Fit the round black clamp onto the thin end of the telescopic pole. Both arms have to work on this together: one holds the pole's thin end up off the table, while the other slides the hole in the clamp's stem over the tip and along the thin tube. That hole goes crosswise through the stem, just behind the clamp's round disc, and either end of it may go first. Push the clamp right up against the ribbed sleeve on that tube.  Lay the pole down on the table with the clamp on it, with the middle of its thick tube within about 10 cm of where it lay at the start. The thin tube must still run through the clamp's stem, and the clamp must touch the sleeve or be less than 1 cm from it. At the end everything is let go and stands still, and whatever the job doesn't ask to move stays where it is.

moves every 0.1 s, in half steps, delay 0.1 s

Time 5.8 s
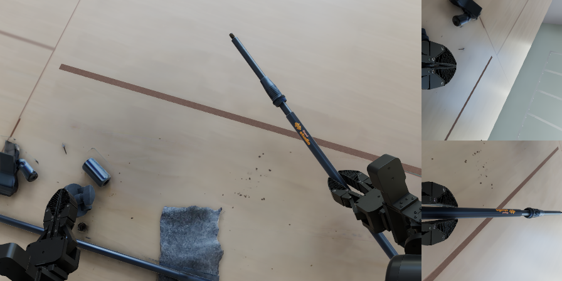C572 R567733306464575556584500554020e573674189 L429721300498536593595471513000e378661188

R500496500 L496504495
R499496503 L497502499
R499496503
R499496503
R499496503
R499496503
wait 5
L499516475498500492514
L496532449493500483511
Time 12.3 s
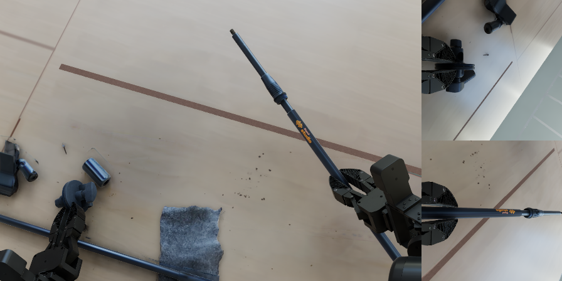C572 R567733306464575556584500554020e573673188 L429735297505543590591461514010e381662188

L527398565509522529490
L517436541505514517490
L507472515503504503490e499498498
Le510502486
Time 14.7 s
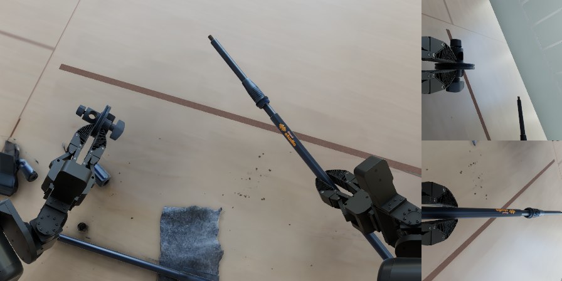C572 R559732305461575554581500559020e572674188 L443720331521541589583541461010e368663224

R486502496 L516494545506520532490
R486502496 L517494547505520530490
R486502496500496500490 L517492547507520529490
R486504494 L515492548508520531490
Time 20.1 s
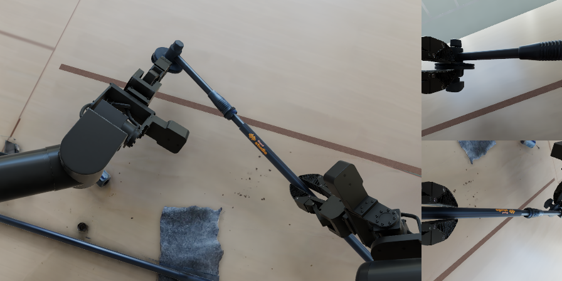C572 R546733302455574550575500567020e571674187 L478726367528558576449577460010e396659276

L556506438
L550506445
L544506453
L536506461e519520486
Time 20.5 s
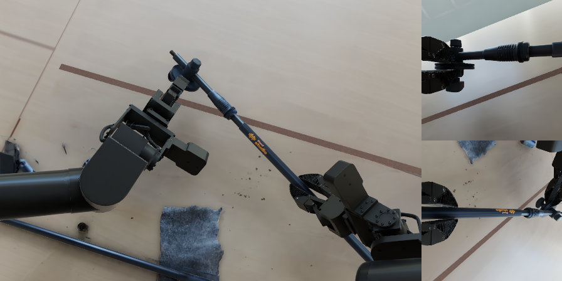C572 R546733302455574550575500567020e571674187 L487727358529558576449577460010e399662275

L519506475e511516488
L516506478
L515502483
L520502477
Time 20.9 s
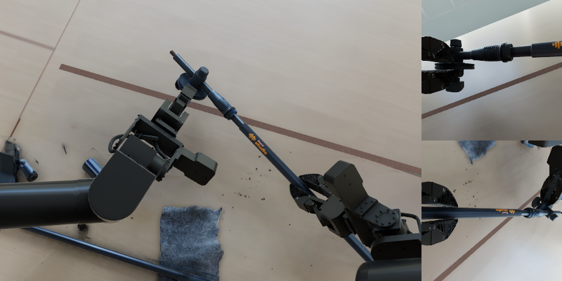C572 R546733302455574550575500567020e571674187 L491727353529558576449577461010e402665273

L517504480
L514504483
L514504485
L512504486
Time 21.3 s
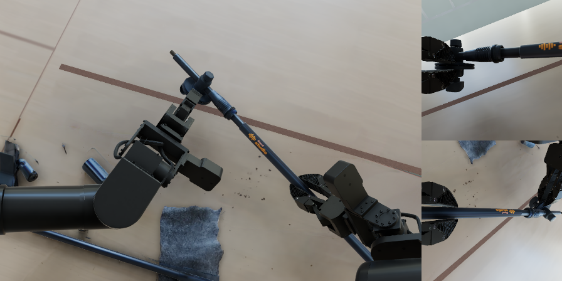C572 R546733302455574550575500567020e571674187 L493727351529558576449577461010e404666273

L512504486
L510504486
L508504487
L505502490
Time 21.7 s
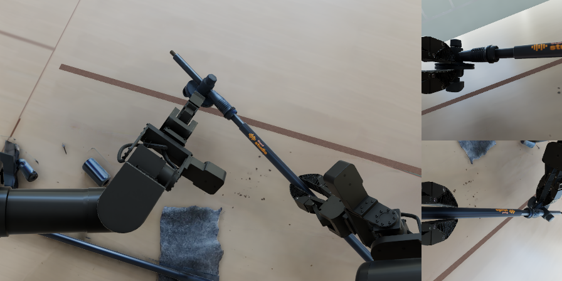C572 R546733302455574550575500567020e571674187 L494727350529558576449577461010e404666273

L506502492
L505502494
L505502494
L505502494
L505502494
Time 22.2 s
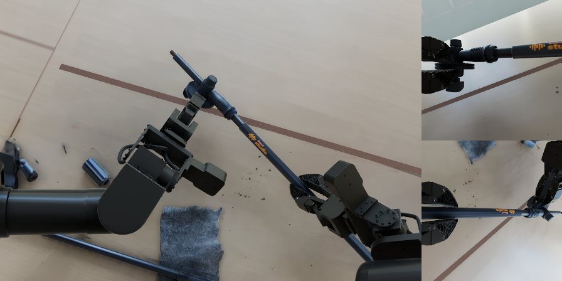C572 R546733302455574550575500567020e571674187 L495728349529558576449577460010e405666273

L503502497
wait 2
R500508500497498499490 L501512497490500509490
R500518500495498497490 L502522499478500517490
R501518504496500495490 L504522505477500520490
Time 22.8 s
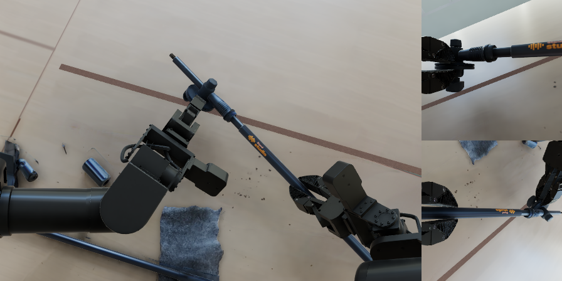C572 R546735301456575548574501567020e571674187 L494730348526564572446572456010e406666274

R499516504498500494490 L502518508477500522490
R499516504 L502520506477500520490
R500514506497500499490 L502514508482500516490
R500510506 L502512506485500513490
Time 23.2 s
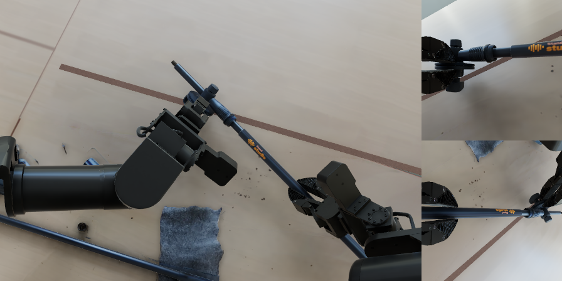C572 R546739301458578546574501567020e571675189 L495735348515579560437554445010e412661280

R499504504 L502506506494500506490
R499504504499500498490 L501504504494500506490
R499506503 L501508502492500507490
R499506504499500498490 L501506504490500507490
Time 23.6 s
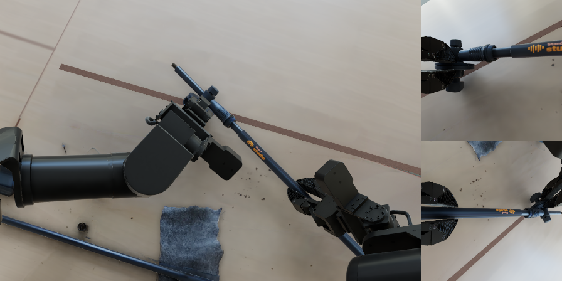C572 R546740302458579545574501567020e571675190 L495737349510583554434546441010e416660282

R499506503 L501508504490500509490
R501506504499500498490 L502508506490500509490
R501504504 L501506504494500506490
hold
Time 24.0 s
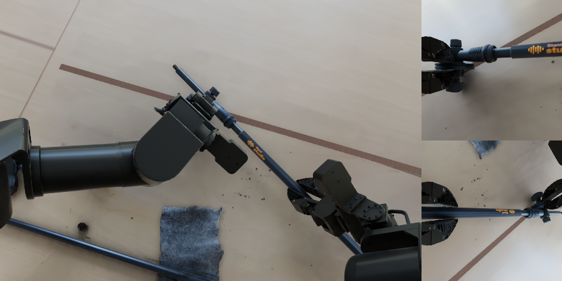C572 R546742302459579545575501567020e571675191 L496738349505588548431538438010e420658284

L497504499
L497504499
L497502499
L497502499
L497502499
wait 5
R498500501500498500527 L497502499500500500524
R498500501500498500527 L497502499500500500524
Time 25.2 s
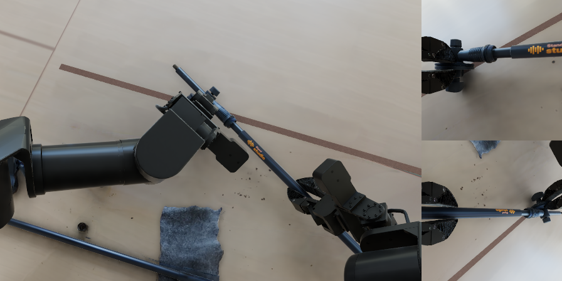C572 R546742302459580545574500567022e571675191 L495739349505588548431538438013e420657284

R499500498500500500523 L500500500500500500520
R501502497500500500509 L502494506501500497508
L502494506
L501496504
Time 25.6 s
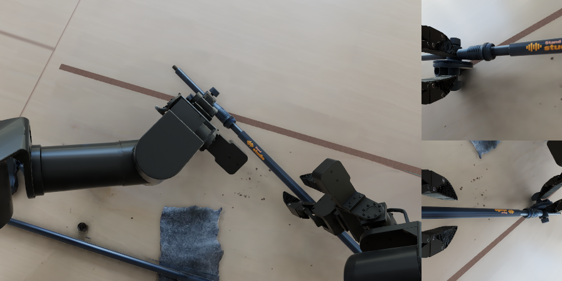C572 R546742302459579545574500567045e571675191 L495739349505588547431537438033e420658284

hold
hold
R515470483503500503509 L492460488500500500508
R529440466509500508509 L483424474500500500508
R540426460511500509514 L476406478502502499515
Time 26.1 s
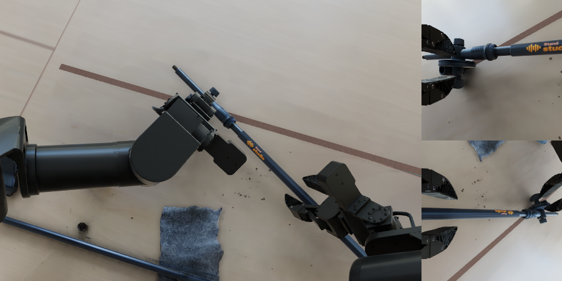C572 R549736299457577547574500567051e573673187 L493732346505588547432537437038e416656285

R539428456511500509510 L472408477502502499511
R524458476506502505507 L482444489502500499507
R508488491 L497482499
R496498499
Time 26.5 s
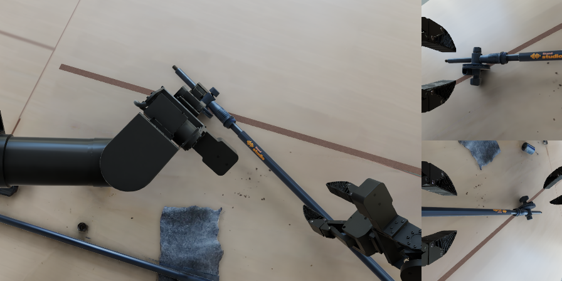C572 R554727294454573551574500567061e575670178 L490720343505588548431538438049e409651287

hold
hold
hold
hold
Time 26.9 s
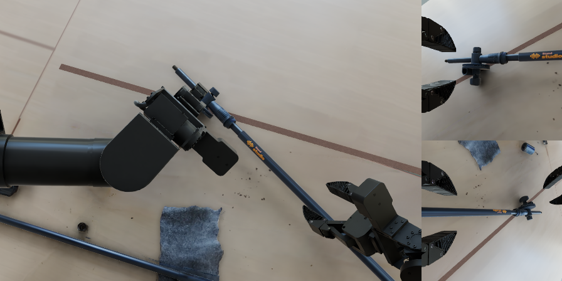C572 R554727294454573551574501567061e575670178 L490720343505588548431538438049e409651287

hold
hold
hold
hold
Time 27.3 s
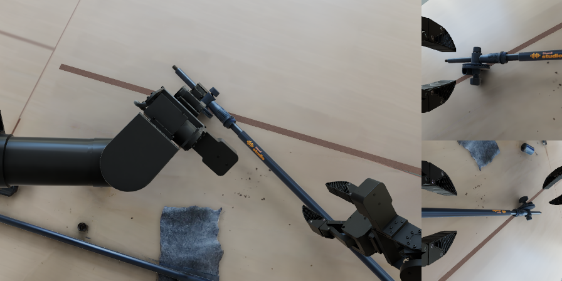C572 R554727294454573551574501567061e575670178 L490720343505588548431538438049e409651287

hold
hold
hold
hold
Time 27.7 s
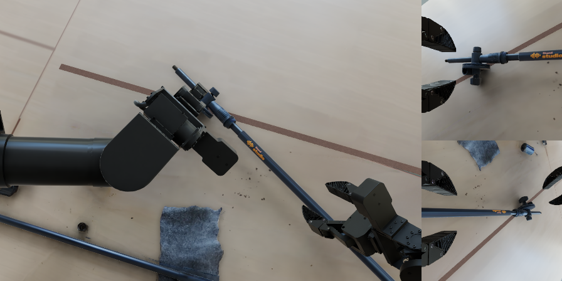C572 R554727294454573550574501567061e575670178 L490720343505588548431538438049e409651287

done
